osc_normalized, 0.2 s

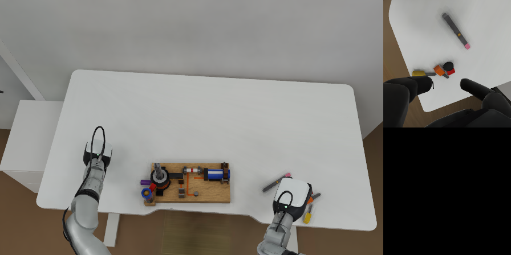R 290 -341 149, 29 -37 -88, 93 -11 35, 37, tips -10 84 193, -12 139 197, -17 98 120, -37 101 116, -58 103 121. L 428 292 45, 4 25 -97, 99 -12 1, 37, tips -6 77 200, -5 129 204, 5 92 124, 26 97 121, 46 101 126. Camera -3 -30 1193, 45 0 -89, 0 -100 0

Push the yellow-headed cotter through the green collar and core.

[-0.040, -0.119, -0.042, 0.091, -0.103, -0.178, 0.17, 0.000, 0.000, 0.000, 0.000, 0.000, 0.000, 0.000, 0.000, 0.000, 0.000, 0.000, 0.000, 0.000, 0.000, 0.000, 0.000, 0.000, 0.000, 0.000, 0.000, 0.000, 1.00, 0.000, 0.000, 0.000, 0.000, 0.000, 0.000, 0.000, 0.000, 0.000, 0.000, 0.000, 0.000, 0.000, 0.000, 0.000]
